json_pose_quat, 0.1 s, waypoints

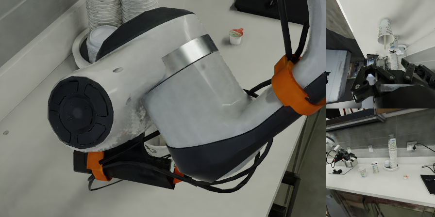R 466 134 229, 49 -63 -61, 79 61 0, 84. Camera -25 505 751, 59 -47 -66, -63 -78 -1
{"arm": {"position": [0.466, 0.134, 0.229], "rotation": [0.398, 0.396, 0.805, -0.194], "gripper": 0.084}}

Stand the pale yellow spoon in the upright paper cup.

{"arm": {"position": [0.464, 0.134, 0.232], "rotation": [0.402, 0.394, 0.803, -0.196]}}
